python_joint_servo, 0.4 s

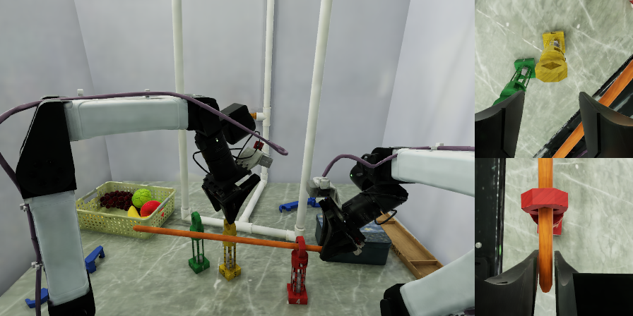R joints 5 62 46 -71 -50 -84, 146 -184 134, -2 77 -64, 100 3 0, 12. L joints -55 94 91 -66 0 2, 205 32 194, 23 -30 -93, -82 -57 -2, 56. Camera -321 -11 520, 94 3 -35, 3 -100 0
right.servo_j([0.081, 1.073, 0.802, -1.236, -0.875, -1.470])
right.gripper.move(0.012)
left.servo_j([-0.954, 1.639, 1.595, -1.152, 0.007, 0.040])
left.gripper.move(0.056)

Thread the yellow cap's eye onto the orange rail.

right.servo_j([0.087, 1.073, 0.807, -1.234, -0.853, -1.459])
right.gripper.move(0.000)
left.servo_j([-0.948, 1.645, 1.582, -1.146, 0.015, 0.043])
